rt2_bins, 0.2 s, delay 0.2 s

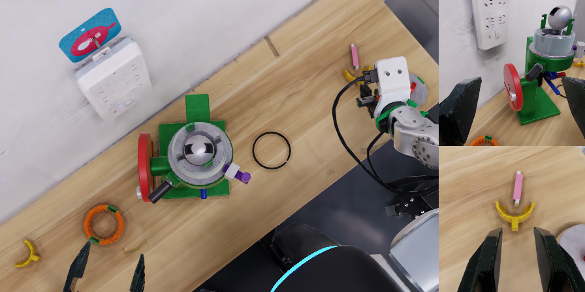R 224 -351 63, 65 -29 -70, -42 -91 -1, 24. L 226 167 244, 62 -78 -5, -78 -62 0, 69. Camera 127 59 1050, 17 -12 -98, -60 -80 0

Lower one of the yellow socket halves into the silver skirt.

0 126 129 126 129 129 128 178 128 128 128 128 128 128 30
